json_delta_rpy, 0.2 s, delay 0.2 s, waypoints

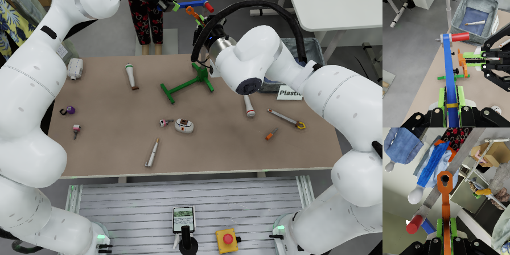R 607 -60 396, 93 30 -22, -37 72 -59, 11. L 606 26 463, 31 -60 -74, -89 -46 0, 17. Camera -140 -8 1093, 45 -1 -89, -4 -100 -1

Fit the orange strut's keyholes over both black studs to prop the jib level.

{"right": {"position": {"x": 8.4, "y": 4.2, "z": -0.2}, "rotation": {"roll": 0.1, "pitch": 0.0, "yaw": 0.1}, "grip": 0.00}, "left": {"position": {"x": 0.1, "y": -0.4, "z": 0.6}, "rotation": {"roll": -0.1, "pitch": 0.5, "yaw": 0.5}, "grip": 0.00}}
